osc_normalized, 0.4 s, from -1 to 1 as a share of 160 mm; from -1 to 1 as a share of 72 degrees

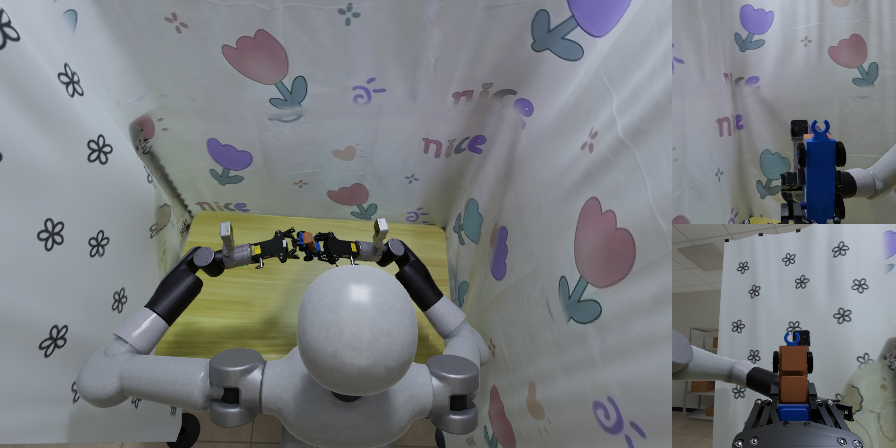R 348 84 404, -18 85 50, 98 21 0, 30. L 374 124 377, 21 -97 14, -98 -21 0, 5. Camera -91 25 1265, 51 0 -86, 2 -100 1

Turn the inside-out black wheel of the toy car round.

[0.000, 0.000, 0.000, 0.000, 0.000, 0.000, 0.45, -0.020, -0.002, -0.001, 0.000, 0.000, 0.000, 1.00]
